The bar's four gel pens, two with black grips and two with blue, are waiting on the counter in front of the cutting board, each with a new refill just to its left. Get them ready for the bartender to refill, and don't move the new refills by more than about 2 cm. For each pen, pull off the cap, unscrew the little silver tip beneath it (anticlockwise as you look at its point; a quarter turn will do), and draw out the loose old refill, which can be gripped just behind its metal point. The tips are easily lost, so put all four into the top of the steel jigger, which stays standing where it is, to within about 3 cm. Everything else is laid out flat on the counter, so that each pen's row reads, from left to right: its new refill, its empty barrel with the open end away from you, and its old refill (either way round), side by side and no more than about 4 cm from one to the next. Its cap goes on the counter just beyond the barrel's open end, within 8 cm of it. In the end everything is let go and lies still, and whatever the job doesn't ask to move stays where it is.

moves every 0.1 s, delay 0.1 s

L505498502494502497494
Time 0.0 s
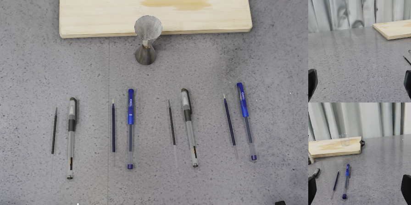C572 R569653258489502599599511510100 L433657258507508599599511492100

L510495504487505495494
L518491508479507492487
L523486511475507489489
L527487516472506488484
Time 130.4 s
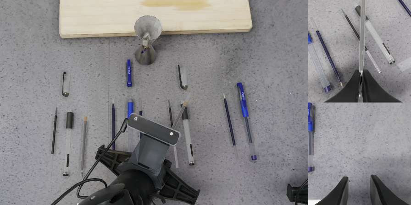C572 R577660272502580561600497500025 L516668277528584546592490462001

R498498507502502504500 L537476508498473490499
R498498506502501503500 L532479507498473489499
R499498505 L527481507498473489499
R500500504 L521491507501481492499
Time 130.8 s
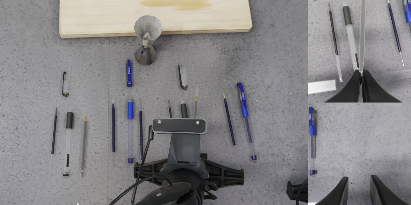C572 R577660273501578562600500499025 L529668278521587545598478496001

R500500502 L518500507504488495499
L510506506506496498499
L505507507508500498499
L502501509509503498499
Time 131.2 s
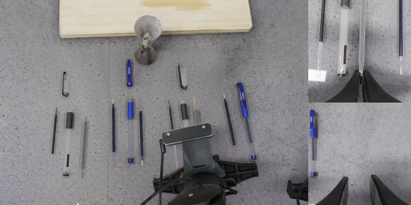C572 R577659273501578563600500499025 L534677277516589543596475514001

L500499508509503499499
L499495507508504500499
L497494506507503502499
L496494505507504503499
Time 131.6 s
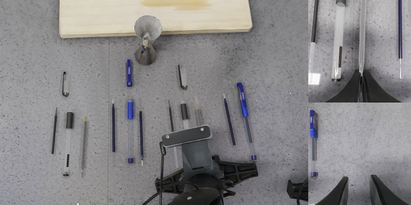C572 R577659273501578563600500499025 L535679278520587546595471514001

L495494505507503503499
L495494505506504503499
L495494505506504503499
L495494505506504503499
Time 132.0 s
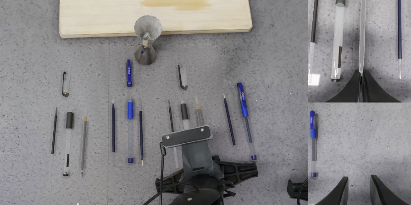C572 R577659273501578563600500499025 L536679278520586547595471514001

L495494505506504503499
L497494506506504503514
L499493506506504503513
L498489506506503503508
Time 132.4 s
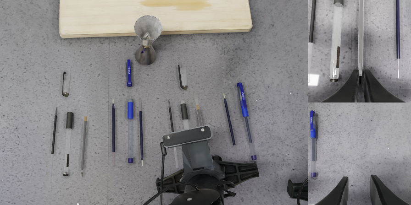C572 R577659273501578563600500499025 L537678279522585547594469513012

L494486506506502505500
L494474505506502505500
L494462505506503504500
L494454506506503503500
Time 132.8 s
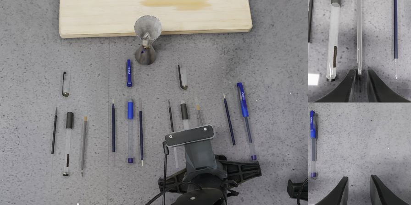C572 R577659273501578563600500499025 L536678278519587546595472514013

L496445507507503501500
R489503509498498499500 L489439509509503501500
R477506517495496499500 L480436510510504501500
R462508529492494499500 L460447509513507503500
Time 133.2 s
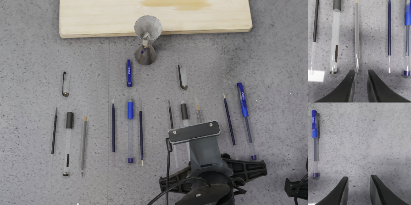C572 R574660275499579561600501500025 L536671277517588544596475513013

R454509536491493499500 L445459510515510505500
R453511537491493500500 L430471509516513508506
R456513533491493499500 L425477510517515509506
R472517520494496499500 L424479508517516509506
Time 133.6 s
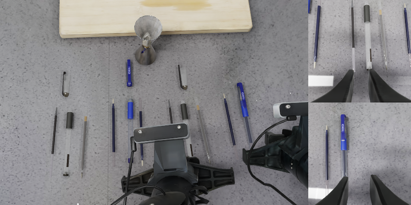C572 R557665289493587550599502510025 L515665275515587547598481502018

R485521508497498499500 L425482506516516508500
R497514501 L426484505515516508500
R500505499 L426485504515516509500
R502500497 L426486504515516509505
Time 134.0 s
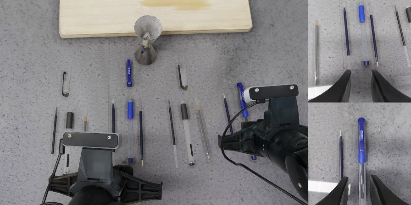C572 R553671292492588546599503511025 L493664274516584551599487490021

R502498496 L426488503515517510505
R503498495 L435489502513515509505
R503499495 L444490502512514508500
R502498496 L467491504510511506500
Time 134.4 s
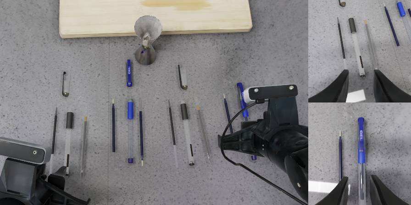C572 R553672292493588546599502511025 L470662271518581556597494477027

R501496497 L486492506508508505500
R500496499 L497493507507505503500
R500497499 L499493508506504503500
L499493508506504503500
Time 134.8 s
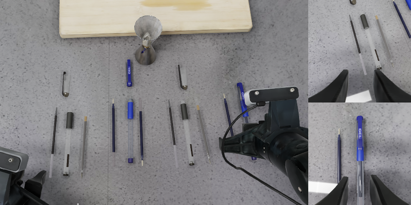C572 R554671291494588547599501511025 L464662270519580556596497472027

L499493508506504503500
L499494508506503502500
L499495506504502502500
L499497503
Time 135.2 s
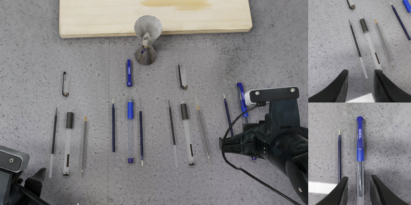C572 R553671291493588547599501511025 L464661272520578559595499469027

hold
hold
hold
hold
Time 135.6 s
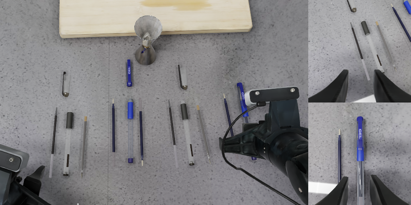C572 R553671291493588547599501511025 L464660272519578560595501468027

R501508500
R501515501500499499500
R500517502
R499517504
R499516504
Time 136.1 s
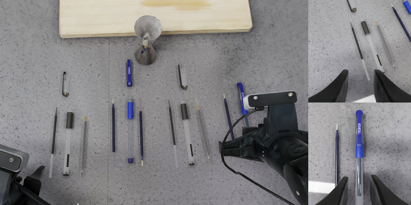C572 R554674290494588547599500512025 L464660272519578560595501468027

R499515503
R498511503
R498507503
R499505503
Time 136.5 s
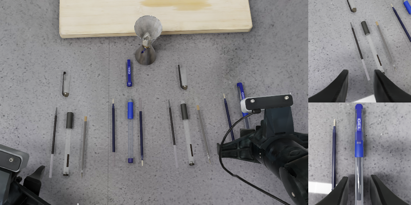C572 R554677290494588548599500512025 L464660272519578560595501468027

R499504503
R499504502
R499503502
R499502501500499500474
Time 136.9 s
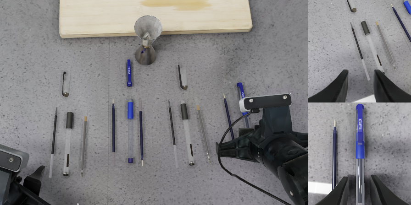C572 R554678291494588547599500512025 L464660272519578560595501468027

R500501501500499500474
R500500500500499500489
R500500500500500500491
R500500500500500501491
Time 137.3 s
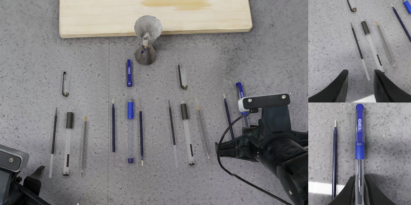C572 R554678291494588548599500513009 L464660272519578560595501468027

R500500500500500501491
hold
hold
hold
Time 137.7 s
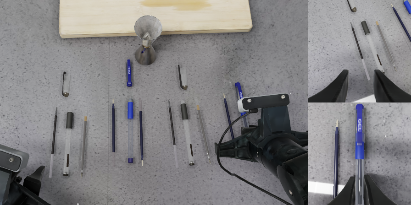C572 R553678291493588548599501514009 L464660272519578560595501468027

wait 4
R500486499 L507499501501506501500
R499471499 L513498501503512503500
R492466497501494498491 L521497501504520505500
R484466496503487497491 L527498502505524506500
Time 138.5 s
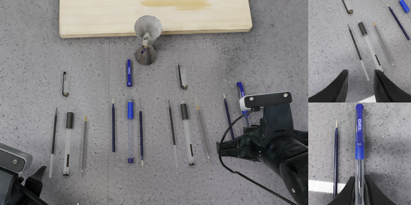C572 R554675291493588547599500514009 L465660272521578559592504461027

R477476493505479496491 L532498502505527507500
R473483492506474496491 L533498502505527507500
R471487492507471496491 L535497501505528506500
R469490491508470495491 L535496500506528506500
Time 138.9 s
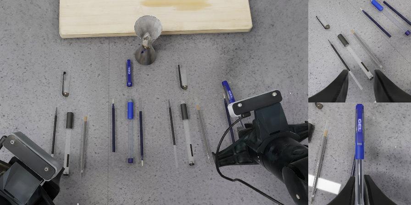C572 R548669289487587548593495535009 L473659272530578555576515437027

R468491491508469496491 L535496500506528506500
R467491490508470496491 L534496500505528506500
R466491490508470496491 L534497500505528506500
R466491490508470497491 L533498499504528506500
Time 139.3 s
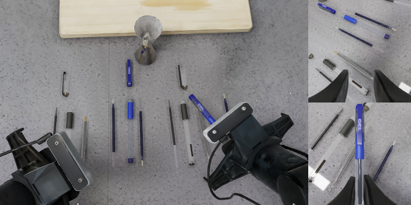C572 R539668285475585546575487565009 L482659273540578548549526417027

R467491490508470497491 L532499498504527507500
R467491489508470497491 L532498497503527507500
R467491489508470496491 L529499496503524506500
R467491489508470496491 L526499495502522505500
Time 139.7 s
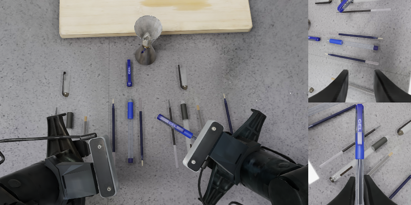C572 R529667281464584541543476587009 L491659274545581538514536408027

R466491489507470496491 L518499494500513501500
R466492489506470496491 L512498494498506499500
R469493489504473496491 L508498493497502497500
R472494489503476497491 L507498493497500496500
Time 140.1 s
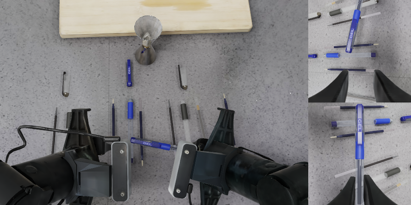C572 R522666278457583536515467593009 L494659274545582534501538407027

R480495491501485499491 L507497493497500496500
R487496493499492501491 L506497493497499496500
R491496495498497502491 L505498494498500497500
R492496496497499503491 L503498496
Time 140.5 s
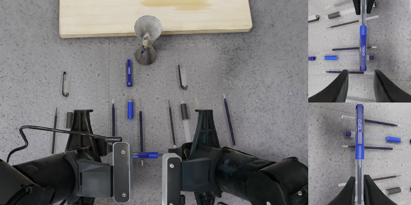C572 R518666277455583532497463593009 L495659273547582533502536407027

R492495496497500503491 L501499497
R493495496497500503491
R494496496498500502491
R496498497
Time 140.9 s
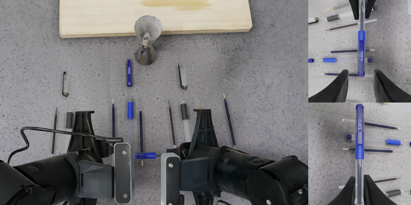C572 R517665277453583530497464593009 L496659273548581532503535407027

R498499498
hold
hold
hold
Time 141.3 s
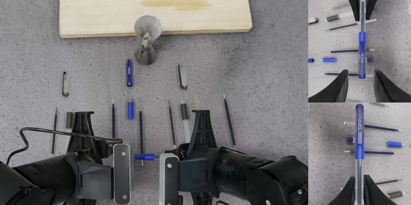C572 R516665276453583530498465594009 L495659272548581532502536407027

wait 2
L504506503
L507511505
L509515507
L509519509
L506517508
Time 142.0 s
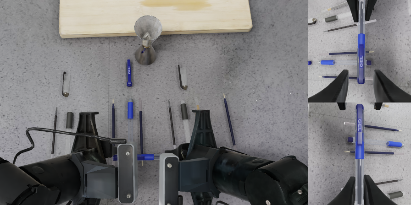C572 R516665276453583529498466594009 L497661273549581532502536407027

L504514507
L502508505
L501505504
L501503503
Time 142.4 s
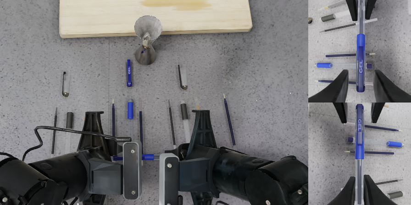C572 R516665276453583529498466594009 L498665274549581532502535407027

L500503503
L500503503
L500503503
L500502502500500500472
L500501502500500499472
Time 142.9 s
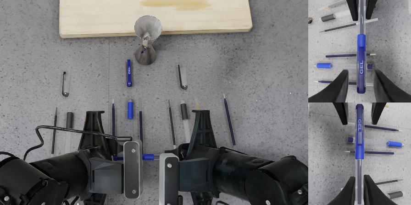C572 R516665276453583529498466594009 L498666275549581532502536407021

L500500501500500499486
L499500501500500500487
L499500501500500500487
hold
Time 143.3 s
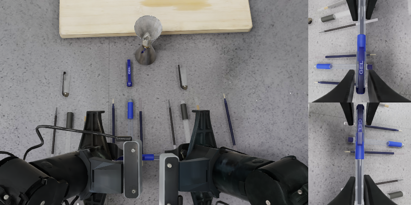C572 R516665276453583529498466594009 L499666275549581532501535407014

hold
hold
hold
R505500500 L494500501
R511501500 L489501501
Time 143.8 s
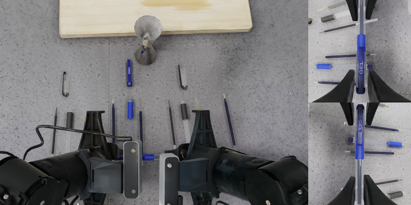C572 R516665276453583529498466594009 L499666275549581531501536407014

R515501499 L484502500
R519502498 L480503499
R525503492 L494502508498493499490
R524502486 L515498515497488494490
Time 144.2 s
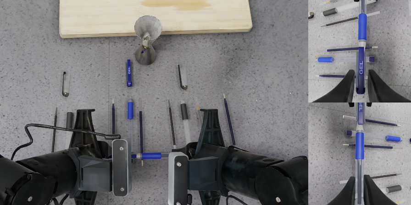C572 R520665276453583530498465594009 L495666276550581532503535407014

R528502480 L536493525495481489490
R532503477498499499491 L549489534496476486490
R531504477 L554486538495474484490
R527504479 L555484539496473483490
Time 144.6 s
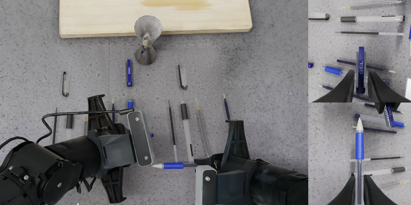C572 R529664271453582531498464593009 L505667285549578538527528408014

R517505485 L555482538496473483490
R508505490 L556479538497473482490
R502506494497499500491 L556475538497474482490
R500506495497500501491 L555472538498474482490
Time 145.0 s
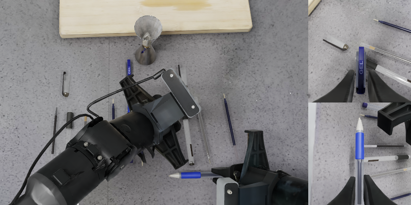C572 R535663268453583531497463593009 L523668298547575548559514421014

R500506495497500501491 L553469537498474482490
R500506495497500501491 L551467536498473483490
R500505496 L542470531499476484490
R500503497 L532472525500478486490
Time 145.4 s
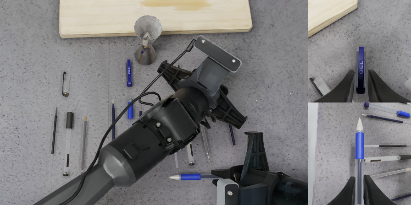C572 R535664268453583530498464593009 L541668312542571556582496443014

R500502498 L522483518503485490490
L517491514505491493490
L510496508507497495490
L506497505508500496490
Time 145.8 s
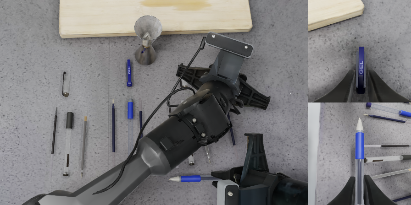C572 R535665267452583530498465594009 L548676319536572560591487460014

L504489503509501496490
L501496500507501499490
L498496498505501501490
L497495497504501503490
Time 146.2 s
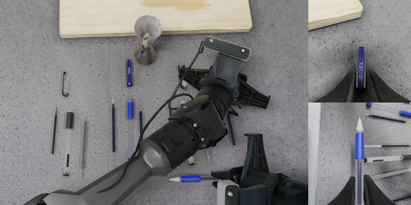C572 R535665267452583530498465594009 L551677320540566564590484460014

L496495497503501504490
L496495497502501504490
L496495496502501504490
L496495497502501504490
L496496497502501504490
L496496497502501504490
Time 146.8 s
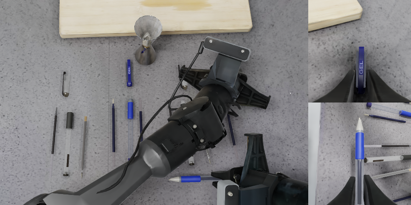C572 R535665267452583530498465594009 L551677321541565564590484459014

L496496497502500503490
L496496497501500503490
L497496498
L497496499
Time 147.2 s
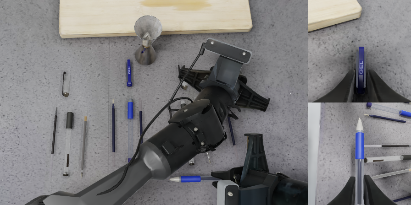C572 R535665267452583530498465594009 L550677320540565565590486458014

L498496499
L498496500
L499496500
L499497500
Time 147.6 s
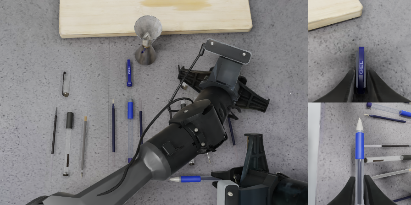C572 R535665267452583530498465594009 L550677320539566564590487459014

L500496501
L500497501
L500497501
L505497502501500499514
L509497502501500499511
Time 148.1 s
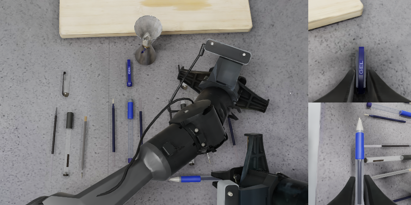C572 R535665267452583530498465594009 L550677319538566564590487459015

L509490502501500499508
L508482502
L507468501501501497500
L507454501502501496500
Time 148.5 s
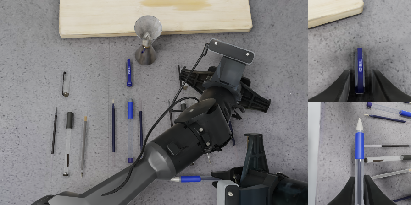C572 R535665267452583530498465594009 L550678319535569564591490460024

L506438500503501495500
L504426500504501494500
L497438493501507498500
L490454487497514503500
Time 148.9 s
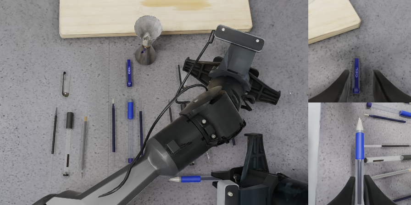C572 R535665267452583530498465594009 L550666318535570562591491460024

L480468479494521505500
L472469473493525504500
R499498503507499496491 L466468469494528500500
R497496505514499493491 L465470464494530497500
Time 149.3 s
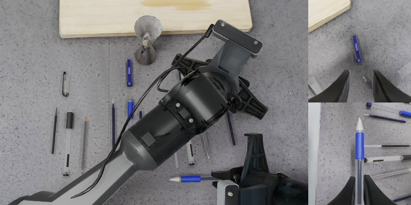C572 R535665267452583530497465594009 L542661309538581544580494440024

R493491508524500492491 L463472460495531492500
R492486512532501494491 L463472457495530487500
R488481514536500500491 L462472455498528482500
R485477514537499505491 L463471455500525478500
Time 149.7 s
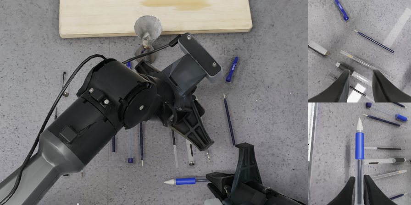C572 R532665267458579546492447584009 L525655292551584518554485417024

R481474512535496513491 L462472456504519474500
R477472509532494519491 L462473459507515471500
R478470510527494521491 L462474463512508470500
R480470507518492520491 L480480480509502477500
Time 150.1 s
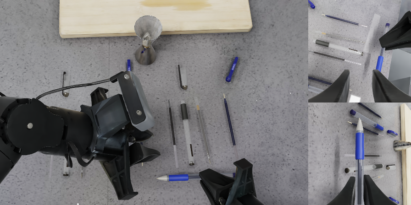C572 R529665268452559565497425566009 L507648274571570506526481405024

R478468505515488524491 L480480481510499477500
R475470503507483527491 L482483486512495478500
R468473497500477530491 L482485487516493477500
R467478491493475525491 L501492498511493483500
